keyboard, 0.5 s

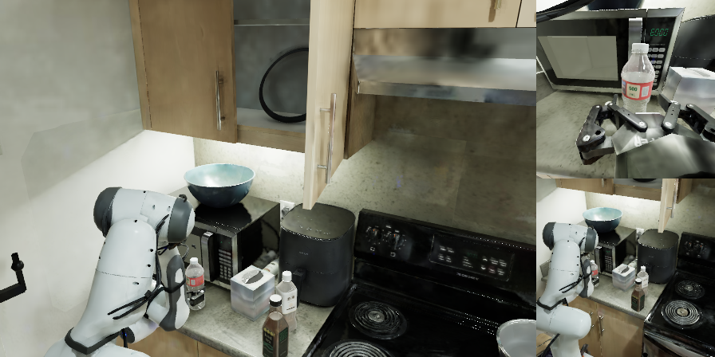R -267 863 1227, 40 15 90, 91 0 -41, 89. Camera 965, 0 35 94, 100 0 0

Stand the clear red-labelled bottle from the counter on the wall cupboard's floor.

> d4 w8 x4
